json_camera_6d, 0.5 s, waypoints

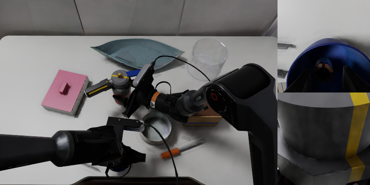R -57 -8 741, -81 -25 53, 50 -76 41, 62. L -63 187 622, 2 39 92, 99 9 -5, 31. Camera 706, 0 -48 -88
{"right": {"position": [-0.057, -0.008, 0.741], "rotation": [-0.305, -0.600, -0.740, 0.502, -0.761, 0.410], "gripper": 0.062}, "left": {"position": [-0.063, 0.187, 0.622], "rotation": [0.100, -0.916, 0.388, 0.995, 0.086, -0.054], "gripper": 0.031}}

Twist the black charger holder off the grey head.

{"right": {"position": [-0.056, -0.007, 0.742], "rotation": [-0.312, -0.604, -0.733, 0.502, -0.760, 0.413], "gripper": 0.052}, "left": {"position": [-0.063, 0.165, 0.592], "rotation": [0.127, -0.918, 0.376, 0.992, 0.112, -0.060], "gripper": 0.050}}
